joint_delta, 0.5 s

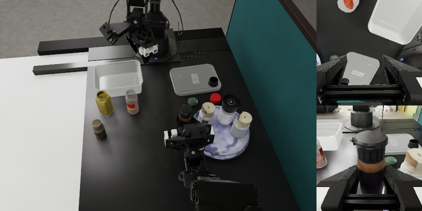R joints -10 10 55 -10 -56 3, 44 -22 114, 2 99 -13, 100 -2 1, 35. L joints -15 -14 16 -1 87 51, -78 185 220, -2 -2 -100, -41 91 -1, 58. Camera -98 -466 815, 7 59 -81, 99 -12 0

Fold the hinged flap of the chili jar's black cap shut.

R366479521444488526489 L501491515498506497501
